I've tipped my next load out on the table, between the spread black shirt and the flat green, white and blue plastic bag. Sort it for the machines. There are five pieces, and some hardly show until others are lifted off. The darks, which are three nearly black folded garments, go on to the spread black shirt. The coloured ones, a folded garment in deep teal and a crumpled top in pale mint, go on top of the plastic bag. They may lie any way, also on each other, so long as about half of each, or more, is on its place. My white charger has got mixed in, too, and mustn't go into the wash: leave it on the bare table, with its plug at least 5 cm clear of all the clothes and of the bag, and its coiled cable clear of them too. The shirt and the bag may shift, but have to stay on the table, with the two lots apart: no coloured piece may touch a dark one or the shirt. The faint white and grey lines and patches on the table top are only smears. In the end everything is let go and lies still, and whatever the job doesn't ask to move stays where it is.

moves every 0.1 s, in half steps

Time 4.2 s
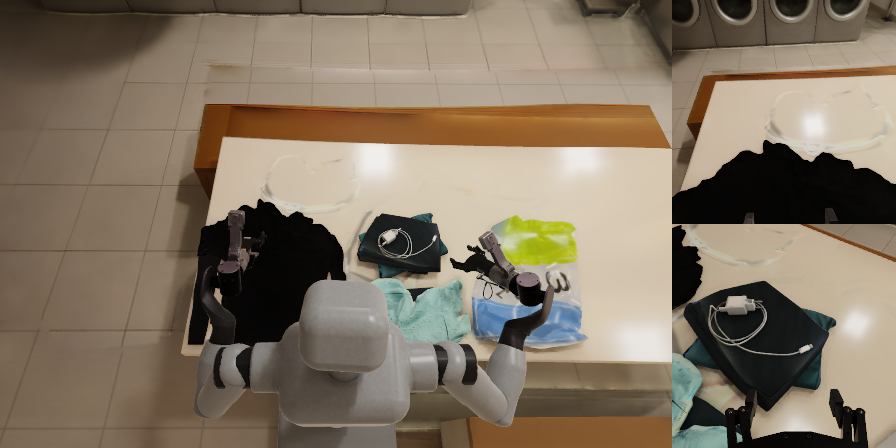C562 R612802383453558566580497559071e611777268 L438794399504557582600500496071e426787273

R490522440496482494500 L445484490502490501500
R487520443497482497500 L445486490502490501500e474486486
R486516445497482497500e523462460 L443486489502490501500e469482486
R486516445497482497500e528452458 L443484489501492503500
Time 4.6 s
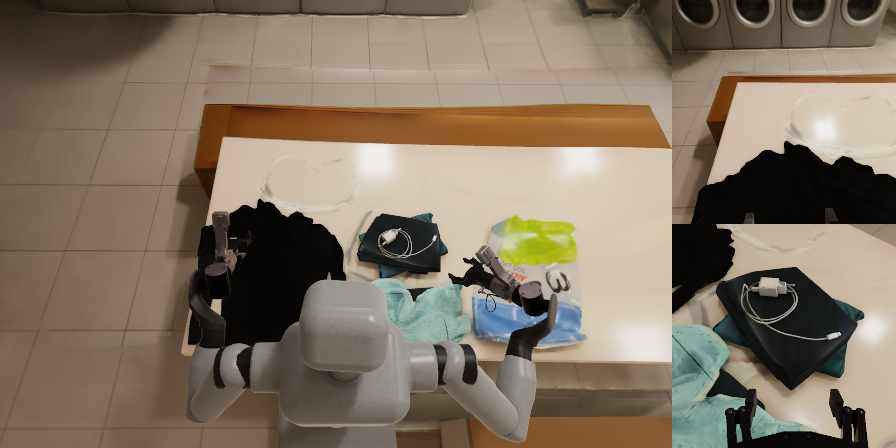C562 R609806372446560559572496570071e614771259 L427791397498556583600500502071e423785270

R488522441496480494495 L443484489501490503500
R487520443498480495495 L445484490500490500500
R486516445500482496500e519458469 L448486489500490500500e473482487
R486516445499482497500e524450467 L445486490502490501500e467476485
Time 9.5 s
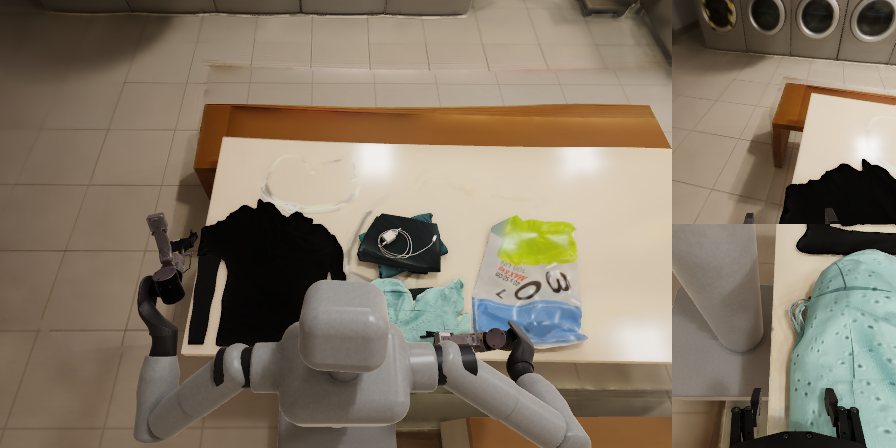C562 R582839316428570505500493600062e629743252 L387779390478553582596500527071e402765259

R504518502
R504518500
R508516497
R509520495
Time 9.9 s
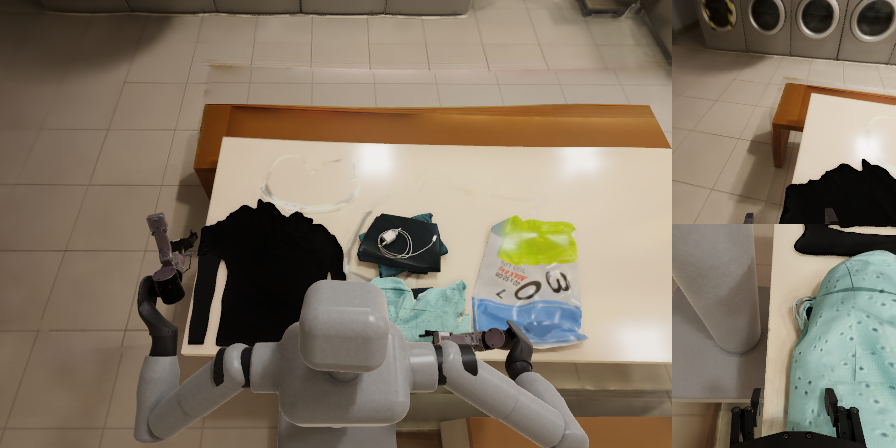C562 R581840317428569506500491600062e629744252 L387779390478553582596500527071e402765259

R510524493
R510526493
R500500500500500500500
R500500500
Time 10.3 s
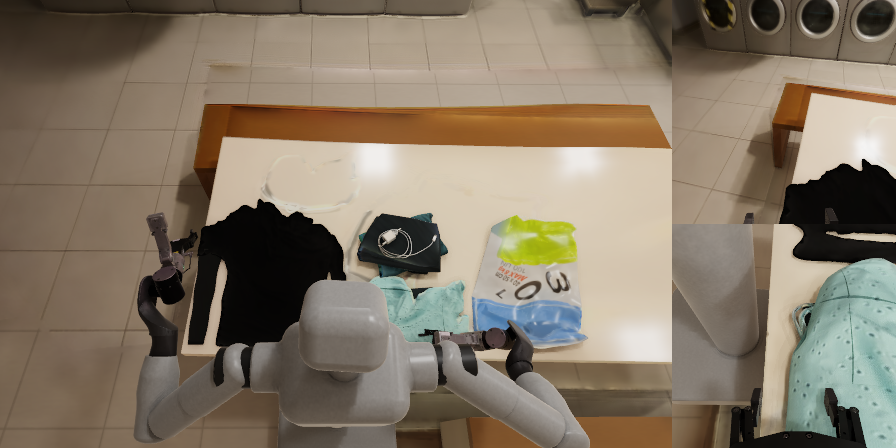C562 R580839317427568506499490600061e629743252 L387779390478553582596500527071e402765259

R502508501
R501504503
hold
hold
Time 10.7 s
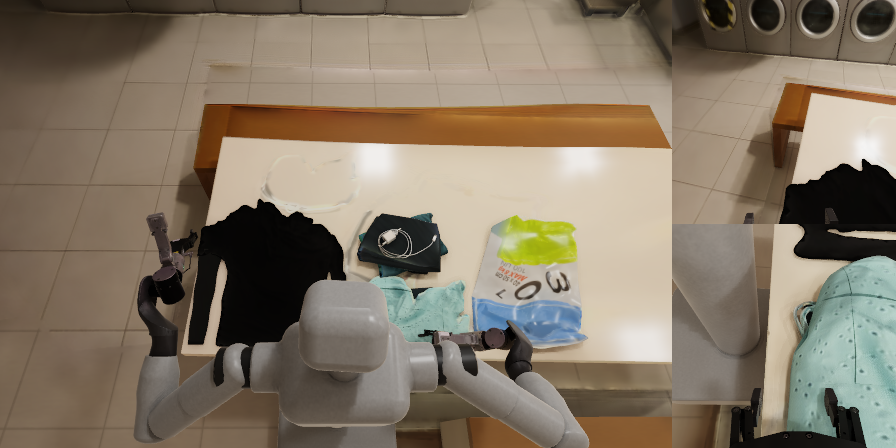C562 R580839317427568506499491600061e629744252 L387779390478553582596500527071e402765259

hold
hold
hold
hold
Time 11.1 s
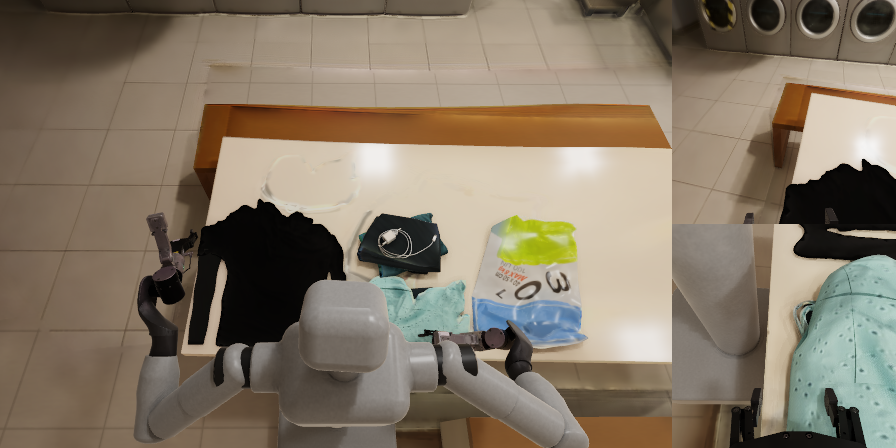C562 R580840317427568506500491600061e629744252 L387779390478553582596500527071e402765259

hold
hold
R500500500500500500485
R500500500500500500485
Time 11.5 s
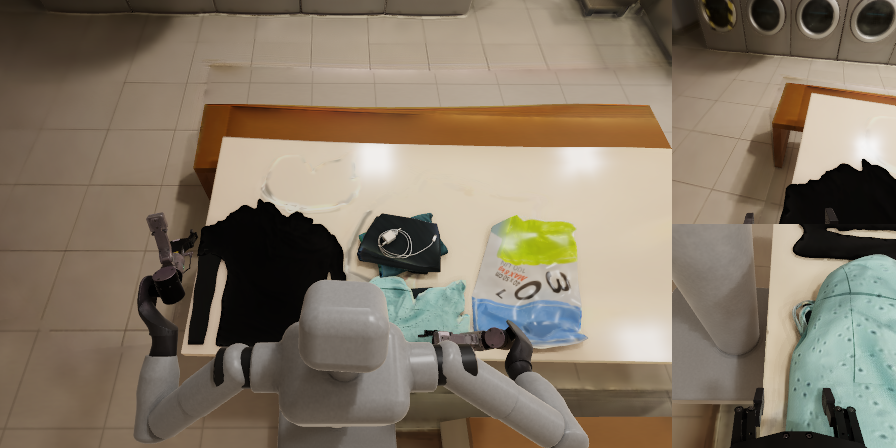C562 R580840317427568506500491600053e629744252 L387779390478553582596500527071e402765259

R501500498500500500490
hold
hold
hold
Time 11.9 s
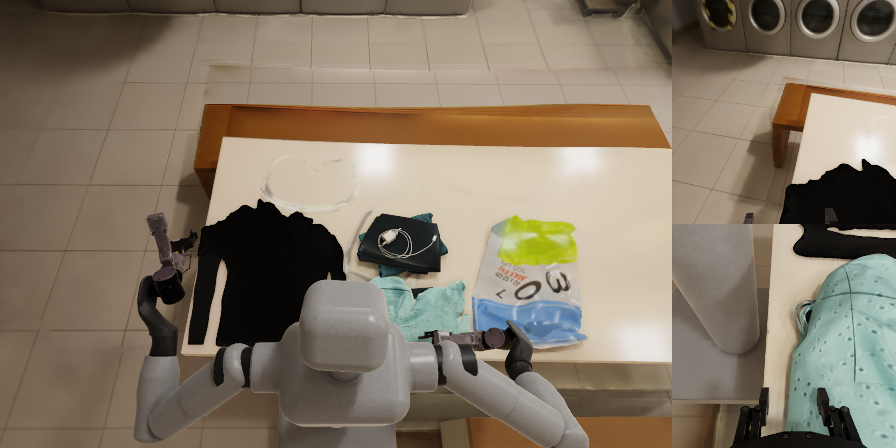C562 R580840317427568506500491600047e629744252 L387779390478553582596500527071e402765259

hold
R500500500500500500485
R500502500500500500485
R500504500500500500485
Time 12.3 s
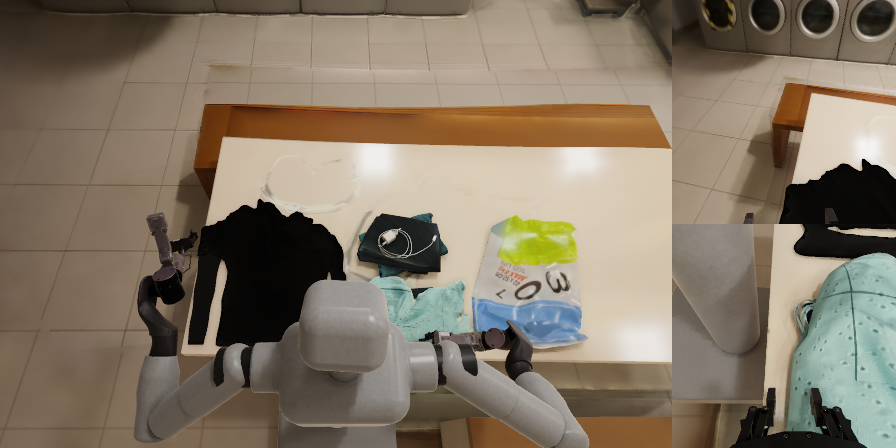C562 R581840317427569506500491600032e629744252 L387779390478553582596500527071e402765259

R499504502500500500492
R499506502502500501494
R499508502
R498508499500500500494
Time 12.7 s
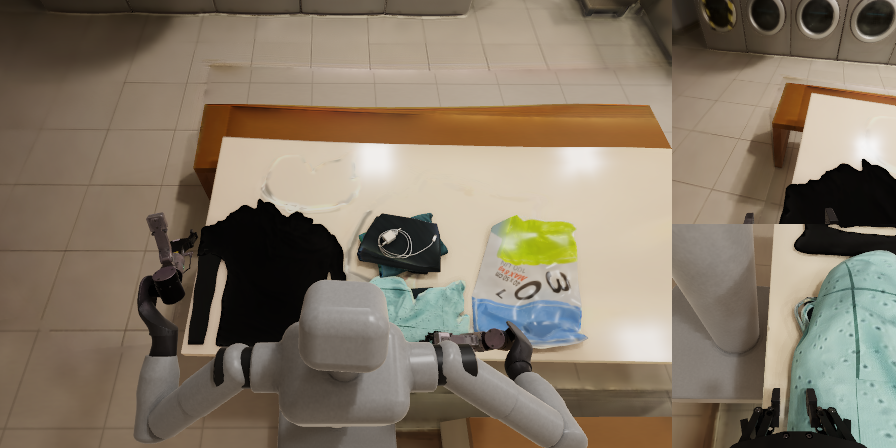C562 R581841317427569506499490600024e629745253 L387779390478553582596500527071e402765259

R497504501500500500495
R497502501499500502477
R497502501499500502479
R498500499500500500490
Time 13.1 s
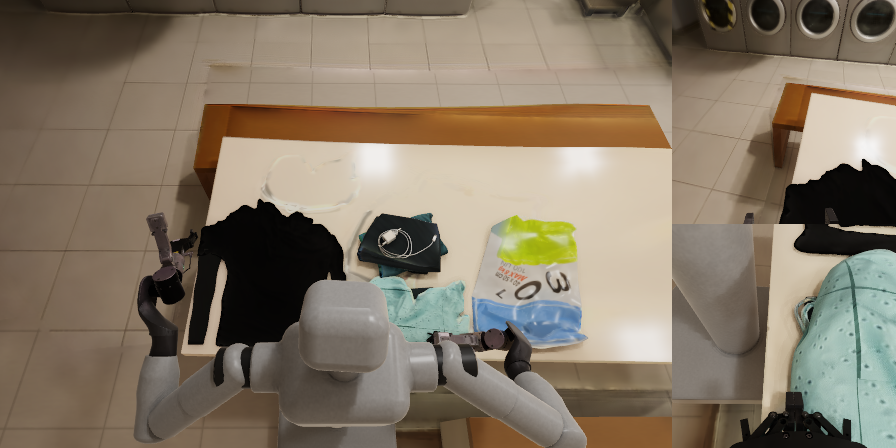C562 R581842317427568506499490600000e629745253 L387779390478553582596500527071e402765259

hold
hold
hold
hold
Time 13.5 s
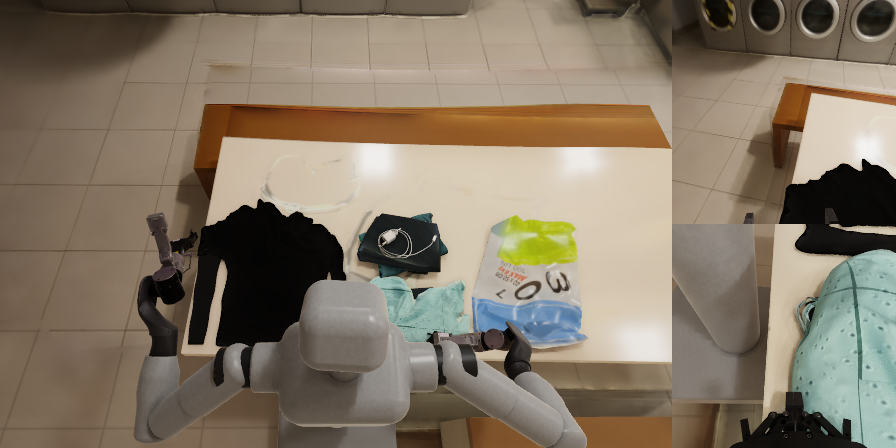C562 R581842317427568506499490600000e629745253 L387779390478553582596500527071e402765259

hold
hold
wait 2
R500494500500500496514
R502488501500498491512
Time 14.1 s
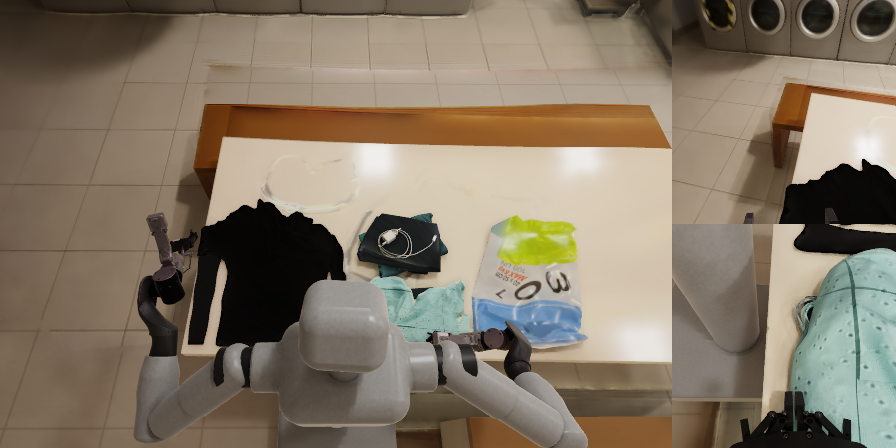C562 R581841317429570506499490600006e629744252 L387779390478553582596500527071e402765259

R501486503500498491524
R505488504499496488515
R504494502499496488517
R501498498501496489510
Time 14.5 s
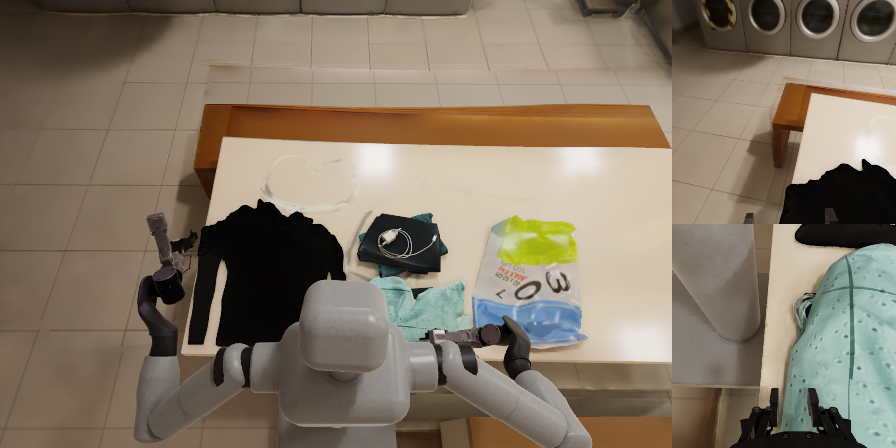C562 R581839318434575505497491600030e630742252 L387779390478553582596500527071e402765259

R499508497500498496506
R498512499
R501510498
R501508498
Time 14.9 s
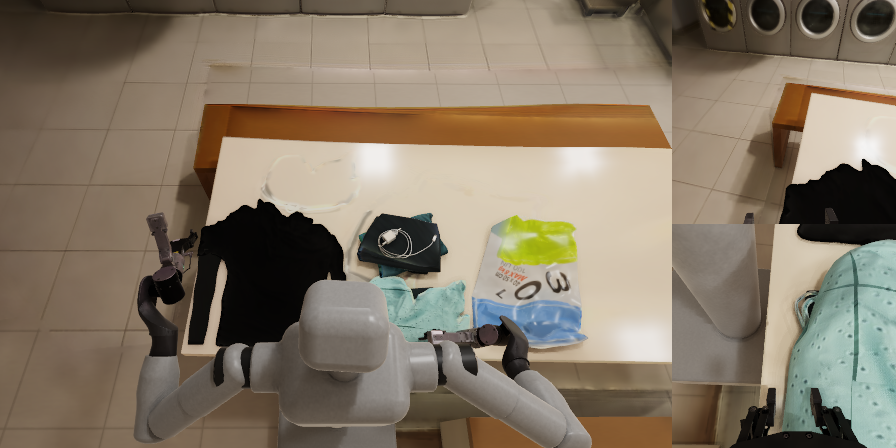C562 R581841318435576505496491600034e630742252 L387779390478553582596500527071e402765259

R503512499
R503512499
R503516497
R504520495
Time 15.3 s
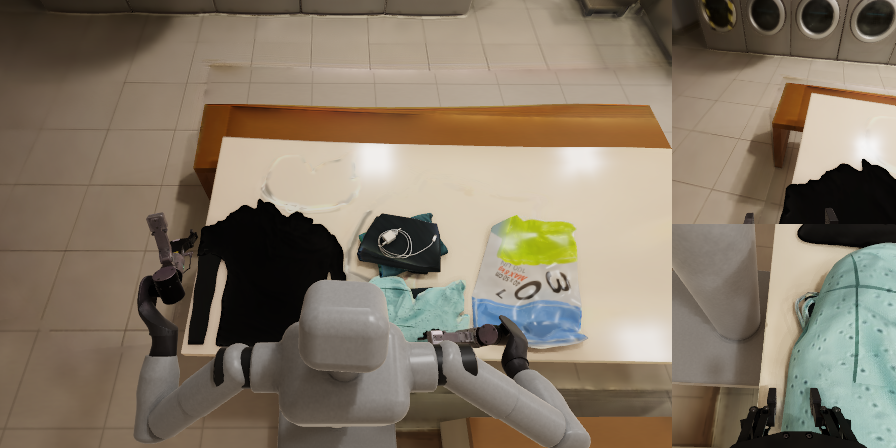C562 R580841319434575505495490599032e630743253 L387779390478553582596500527071e402765259

R506518496
R507518494
R507518494
R507518494
R507518494
R507518494
R507518494
R507518494
R507518494
R507518494
R507518494
R507518494
R509518495
R507522494498502495495
R508528493498502495495
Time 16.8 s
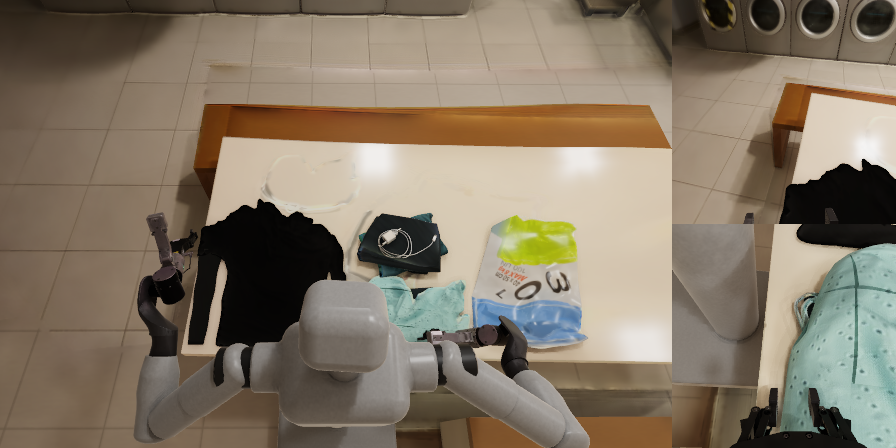C562 R580841319434575506496489599028e629744252 L387779390478553582596500527071e402765259

R508526493
R510530489495502496495
R510534489495502496500
R510538487495500496494
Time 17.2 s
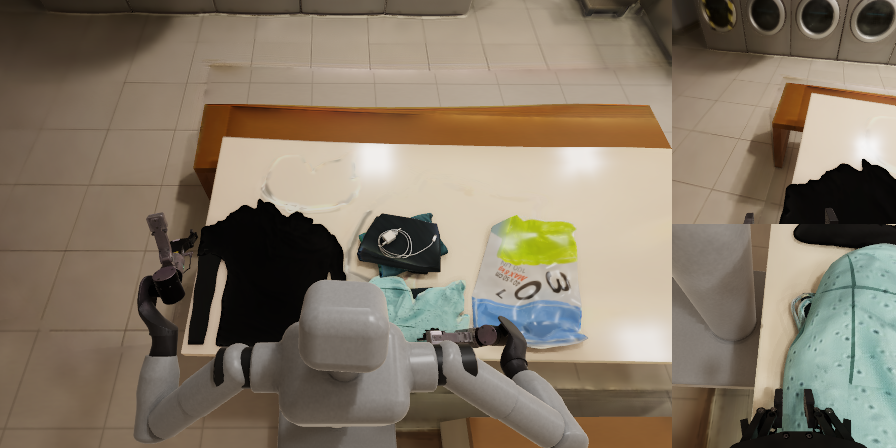C562 R580842320434575507496488599019e629744252 L387779390478553582596500527071e402765259

R511540485494500495500
R511542485494500495500
R512542484494500495500
R510542483494502495485
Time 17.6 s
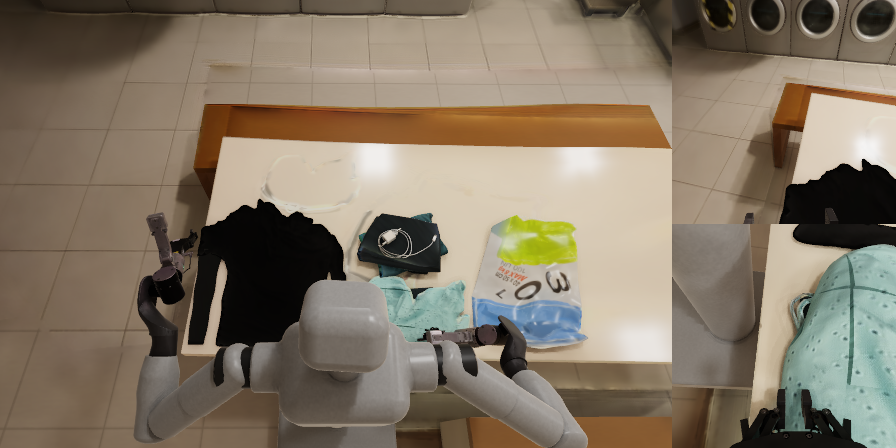C562 R580842320434575507496488599011e629745253 L387779390478553582596500527071e402765259

R510542483494502495485
R509532485493502497494
R507506499
R508506497
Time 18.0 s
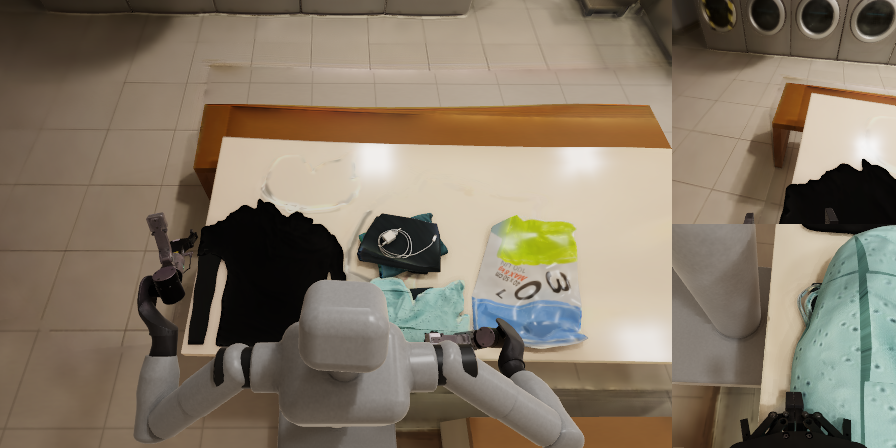C562 R580846318434575505496490599000e629746253 L387779390478553582596500527071e402765259

R508508497
R507508499
R507506499
R508506497
R508508497
R507508499
R508506497
R508506497
R507506499
R508508497
R508508497
R508506497
R508506497
R507508499
R508508497
R508506497
R508506497
R508508497
R508508497
R508506497
R509494500499510497514
R509480500496518498507
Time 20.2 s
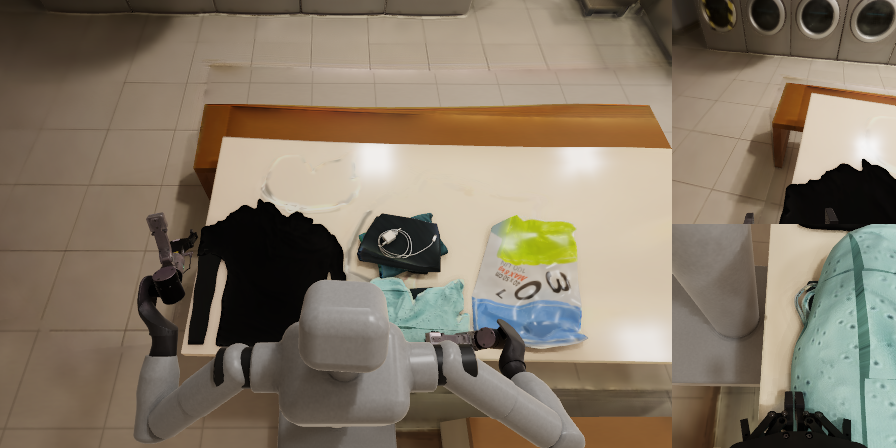C562 R581845318435576507501491600005e628745251 L387779390478553582596500527071e402765259

R506462501496528500507
R504452502497532501500
R510452502497534503509
R515454505497536503508
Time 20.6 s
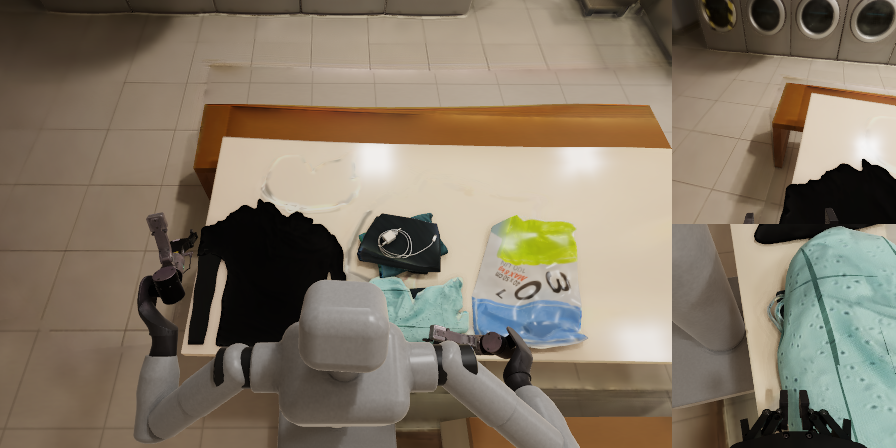C562 R583836320438575521525494597013e623741241 L387779390478553582596500527071e402765259

R524462511496536500513
R527466517495536502509e456504453
R533470524497536503514e453516458
R537470530499536502510
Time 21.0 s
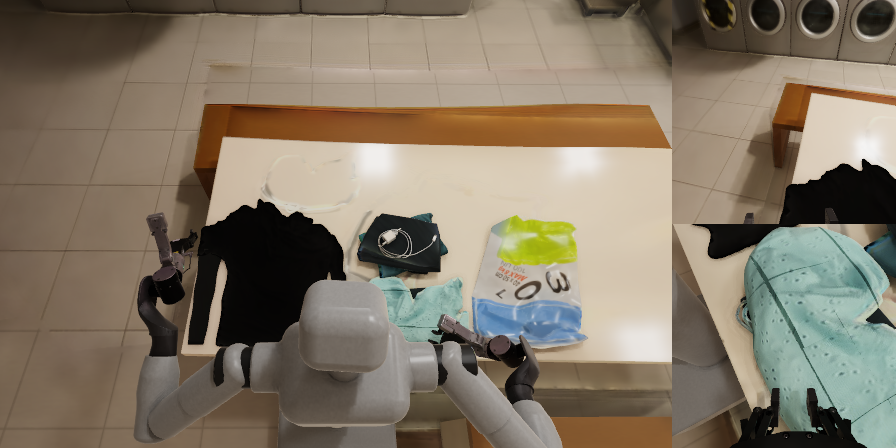C562 R589829324444576534549498587029e616740233 L387779390478553582596500527071e402765259

R538472531499536502514
R539474529497536501509
R540480527497534501513e465524481
R539484529497534501509e463532485
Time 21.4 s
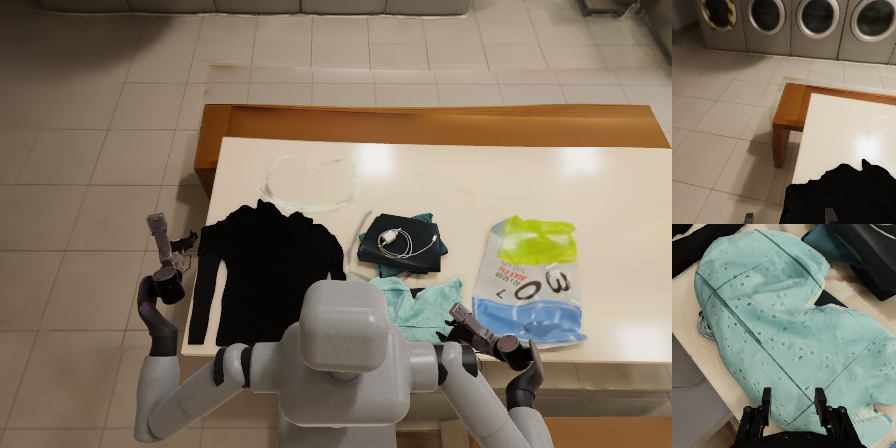C562 R597825329454576545570500571044e610743229 L387779390478553582596500527071e402765259

R539488536498536504510
R538490537499536502506
R539496536497536501500
R537500535498536504500
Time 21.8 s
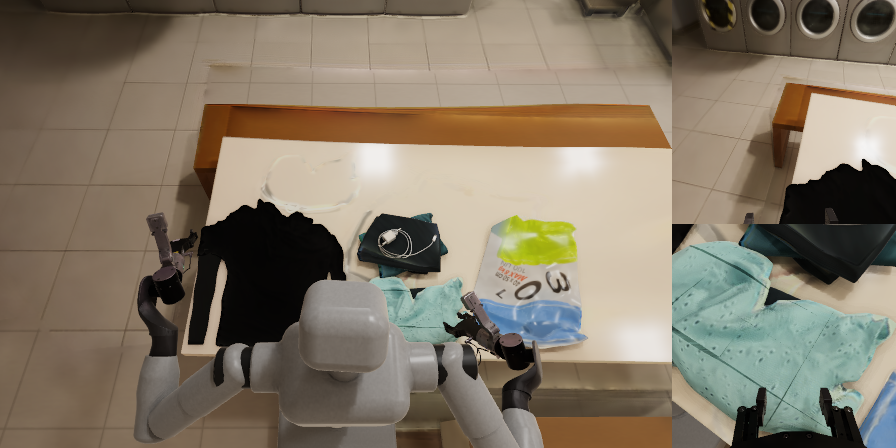C562 R605824336466577554587503550052e605749228 L387779390478553582596500527071e402765259

R538506537499536502500
R536510537499536502500
R532514537498534504500
R531514534498530504500
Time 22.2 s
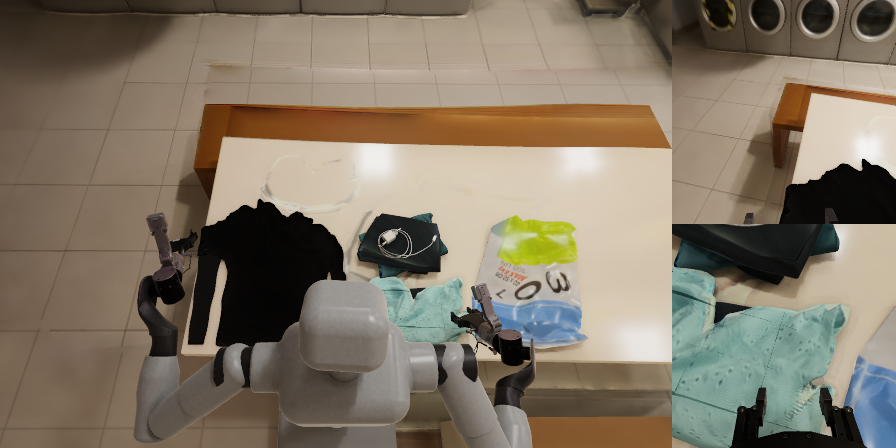C562 R614826343481578560597504525052e601756230 L387779390478553582596500527071e402765259

R520510524499520502500
R513508519499516502500
R514510517498516504500
R514508517499516502500
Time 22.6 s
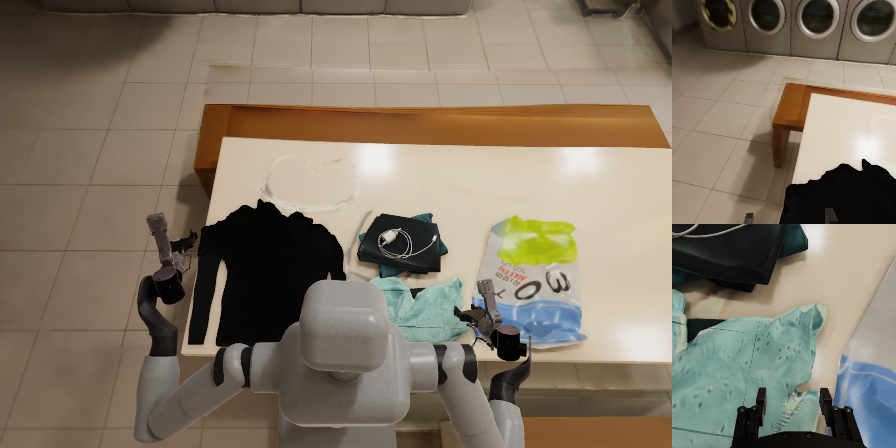C562 R618828347488578561599505512052e600762233 L387779390478553582596500527071e402765259

R511506514499514502500
R506504511501508503500
R504504511501506503500
R506506507499508502500
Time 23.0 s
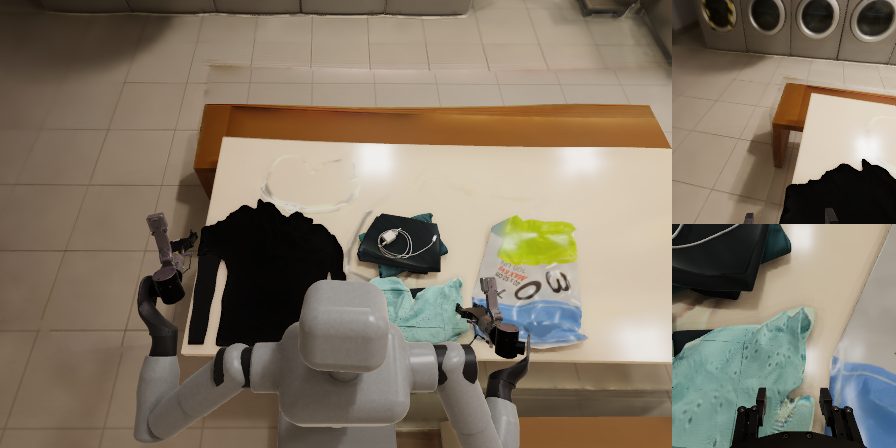C562 R620829349492578562600506506052e598765235 L387779390478553582596500527071e402765259

R507506510499508502500
R507506510499508502500
R505506509500506500500
R500504504
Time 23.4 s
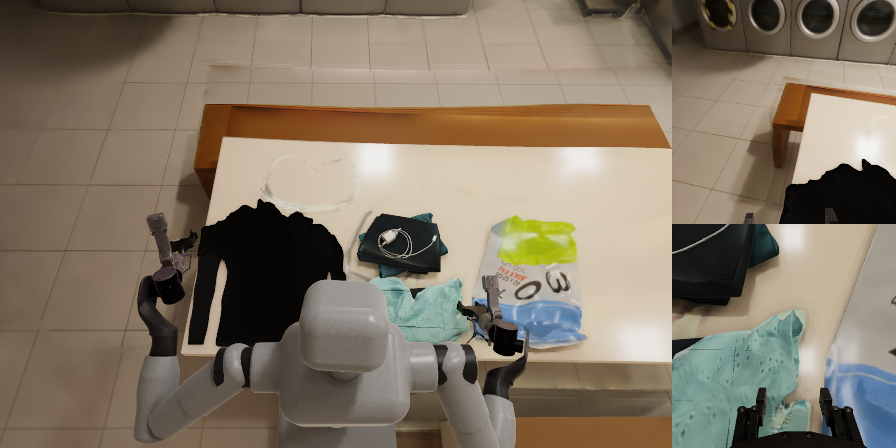C562 R621829351495578562600506501052e597768236 L387779390478553582596500527071e402765259

hold
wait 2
R500518513
R503532528
R504536535
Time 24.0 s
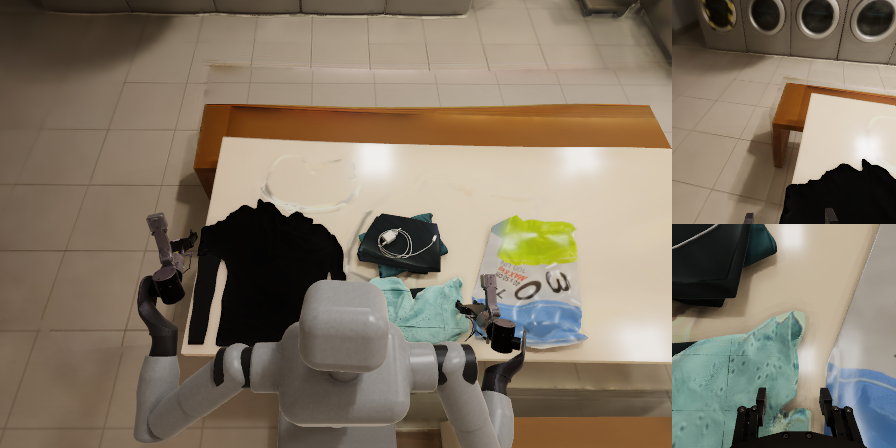C562 R622834354495579561600507500052e598770239 L387779390478553582596500527071e402765259

R504538535499500502500
R503538528
R502534519
R501526512
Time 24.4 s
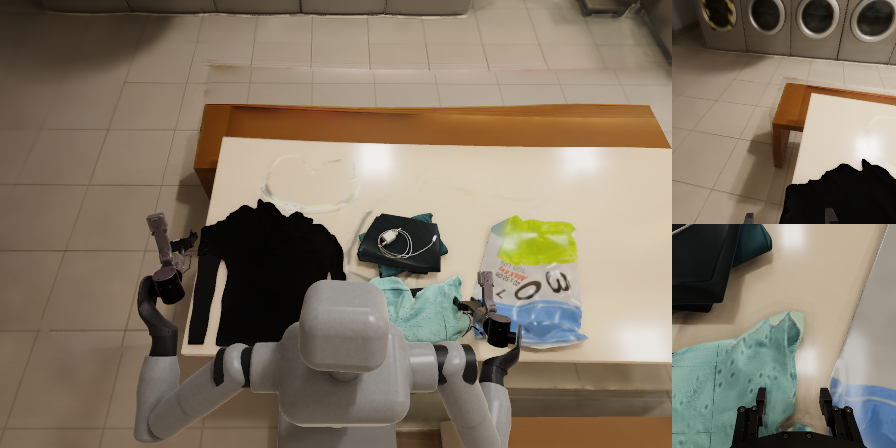C562 R622841358494579561600507500052e599773244 L387779390478553582596500527071e402765259

R500520504
R499520502
R501520498
R499520497
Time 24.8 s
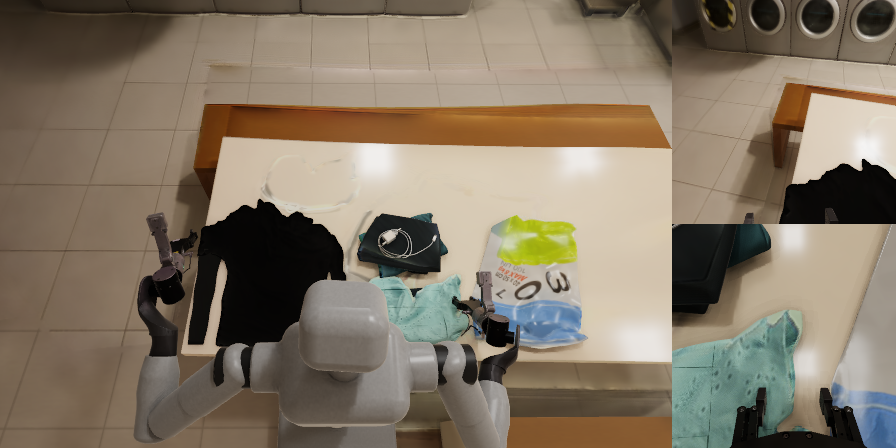C562 R623843360494578562600507500052e599774246 L387779390478553582596500527071e402765259

R500520496
R499522493
R498520490
R499524488
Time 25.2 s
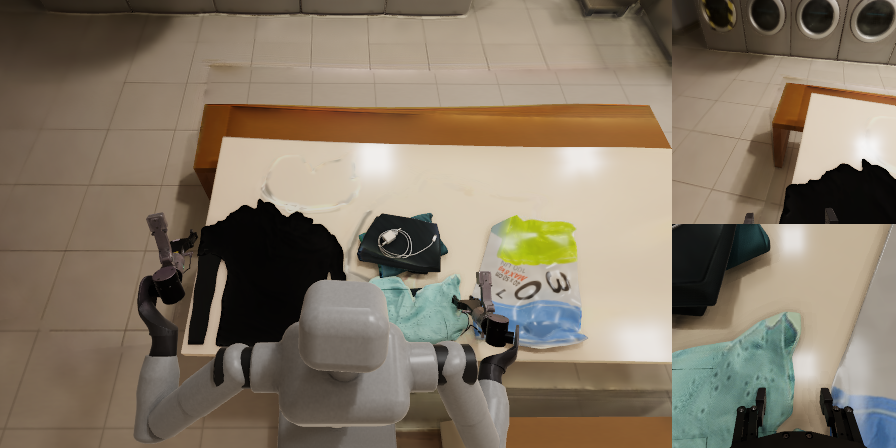C562 R623844361494577563600507501053e599775246 L387779390478553582596500527071e402765259

R497528488
R496528485
R495528482493500501460
R495526482493500501460
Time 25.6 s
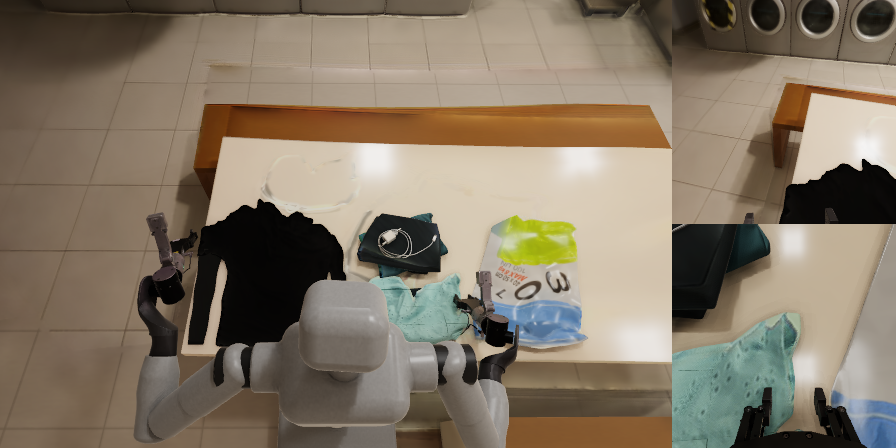C562 R623845361495577564600507501032e599775247 L387779390478553582596500527071e402765259

R496524480493500501460
R492518485495500502477
R492512488497500503492
R495510491497500501492
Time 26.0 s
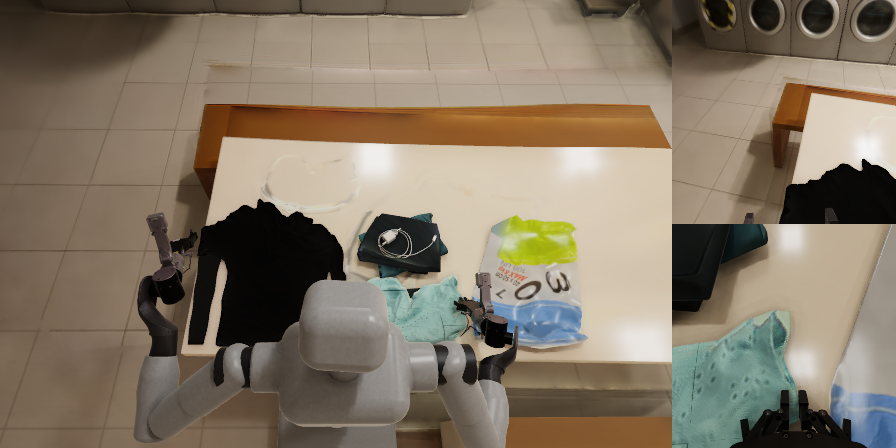C562 R623846360495578563600507500009e599775247 L387779390478553582596500527071e402765259

R495510491497500501492
R495508491
R495508491
R495508491
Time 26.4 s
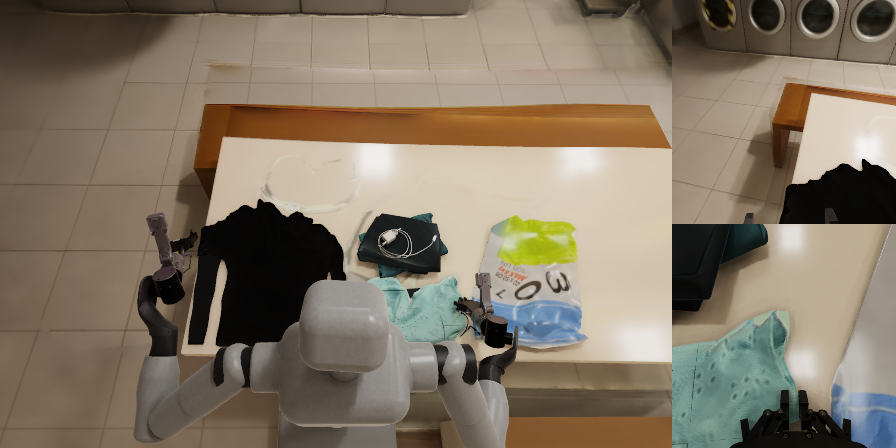C562 R623846360495578563600507500009e599775246 L387779390478553582596500527071e402765259

R497508492
R497508492
R497508492
R497508492
R497508492
R497508492
R497508492
R497508492
R497508492
R497508492
R498478490497500505492
R498448486496500509492
R506410492500500509492
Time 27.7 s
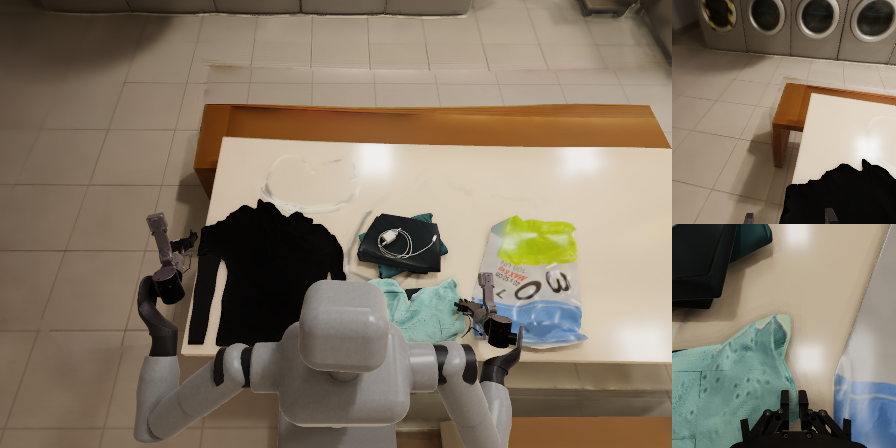C562 R622840357490579560599512499009e600773245 L387779390478553582596500527071e402765259

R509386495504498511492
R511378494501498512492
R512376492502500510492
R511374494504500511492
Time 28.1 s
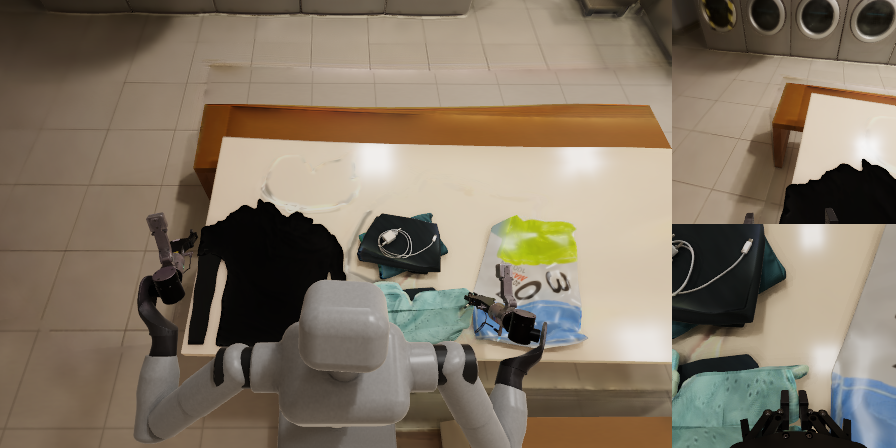C562 R622817355482577561597523500005e605768242 L387779390478553582596500527071e402765259

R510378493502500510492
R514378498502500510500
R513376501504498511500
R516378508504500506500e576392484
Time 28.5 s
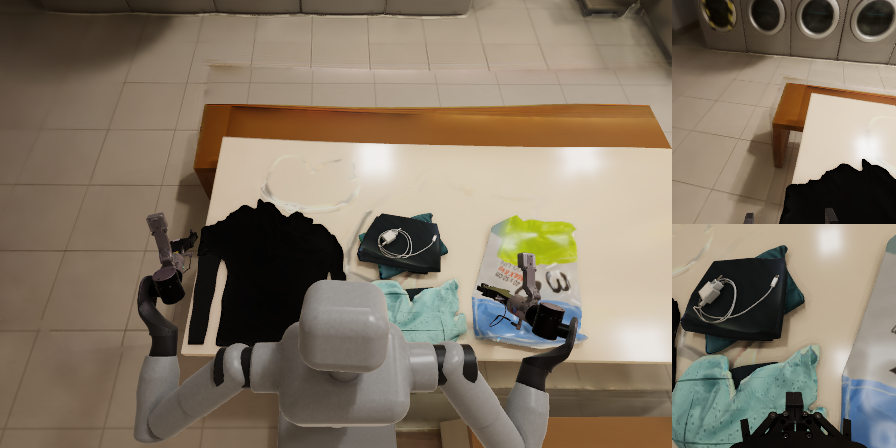C562 R623792355474574562594534500000e612761242 L387779390478553582596500527071e402765259

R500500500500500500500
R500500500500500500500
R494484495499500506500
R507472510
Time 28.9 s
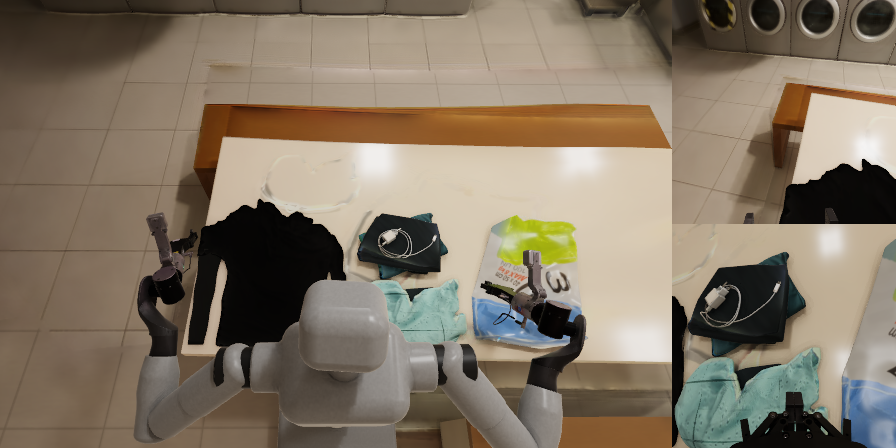C562 R624790355473573563594535500000e616754240 L387779390478553582596500527071e402765259

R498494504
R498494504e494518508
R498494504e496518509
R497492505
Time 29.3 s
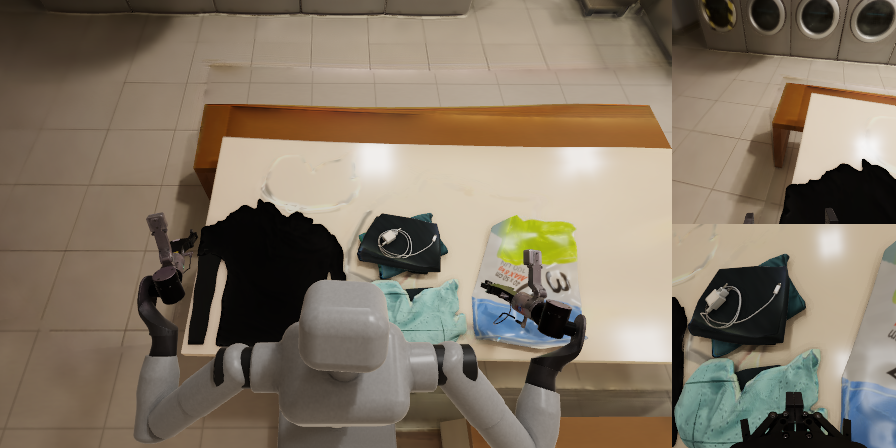C562 R624789355473573563594534500000e615756241 L387779390478553582596500527071e402765259

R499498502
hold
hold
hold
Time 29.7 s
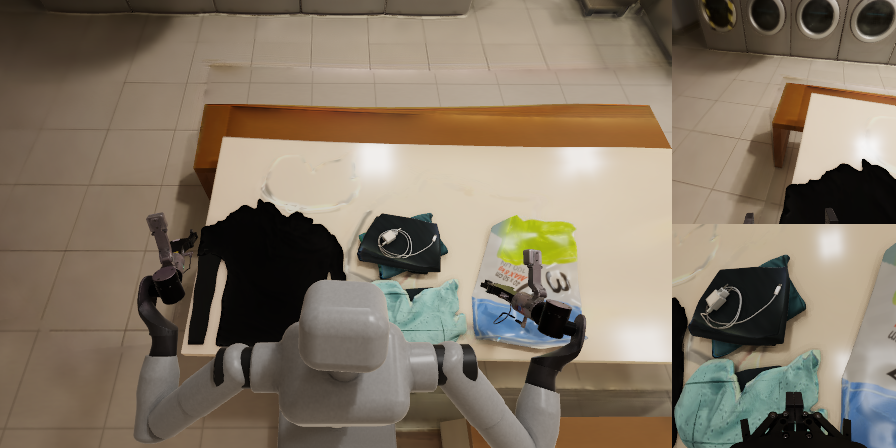C562 R624789355473573563594534500000e615756241 L387779390478553582596500527071e402765259

hold
hold
R496524500495500497514
R494546499489498495509
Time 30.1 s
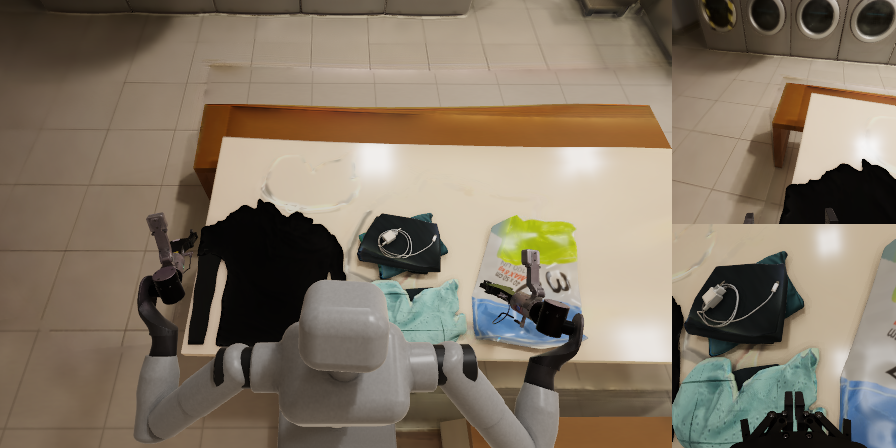C562 R623792355474575561594533500006e616756242 L387779390478553582596500527071e402765259

R491556500487496494515e520478505
R492556503488496492509e526470505
R493562497485496491515
R493562497485496493511
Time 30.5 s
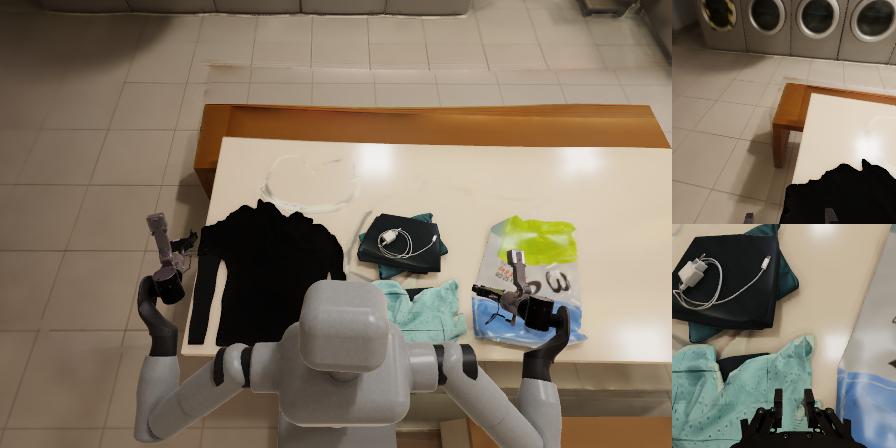C562 R622804355477581554596527500023e619753243 L387779390478553582596500527071e402765259

R493560501487496494516
R495558502488496492511e528476520
R492556503488496492515e534468522
R494562495485496491510
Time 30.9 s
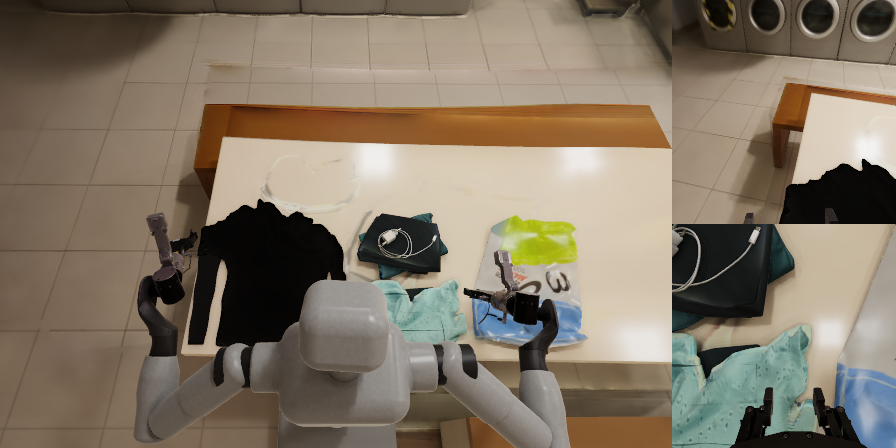C562 R620815356480587546598522500041e624750248 L387779390478553582596500527071e402765259

R493562497486496491516
R492558503488496492511
R496556505491496496510e530478536
R497554507495498497505e532472537
